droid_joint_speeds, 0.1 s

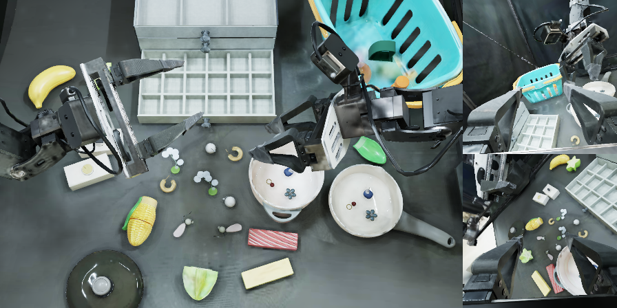R joints -5 -15 50 -1 -7 41, 27 -53 178, 7 88 -47, 74 -36 -56, 61. L joints -4 -5 57 -28 -63 36, 69 50 236, 35 -93 11, -87 -37 -32, 60. Camera -254 -2 850, 36 -1 -93, 0 -100 1

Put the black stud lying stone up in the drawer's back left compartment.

[0.02, -0.83, 0.22, -0.16, 0.94, -0.31, 0.17, 0.33, -1.28, 0.51, 0.27, 1.58, -0.26, 0.16]
